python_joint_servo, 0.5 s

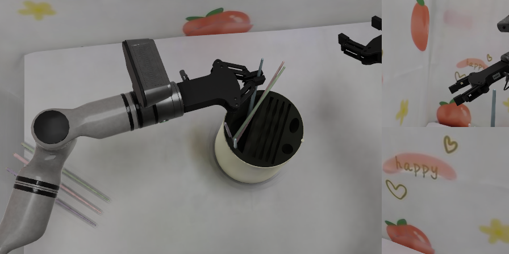R joints 12 115 -43 -114 -131 -92 147, 430 -326 260, 79 21 -58, 27 -96 1, 62. L joints -42 -111 -79 -62 68 -58 78, 382 -122 282, 10 -98 -17, -98 -12 13, 4. Camera 183 34 902, 22 -5 -97, -22 -98 0
right.servo_j([0.214, 2.002, -0.754, -1.996, -2.294, -1.603, 2.574])
right.gripper.move(0.062)
left.servo_j([-0.732, -1.942, -1.381, -1.084, 1.182, -1.016, 1.355])
left.gripper.move(0.004)

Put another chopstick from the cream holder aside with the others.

left.servo_j([-0.865, -1.693, -1.418, -1.363, 1.193, -0.975, 0.932])
left.gripper.move(0.000)
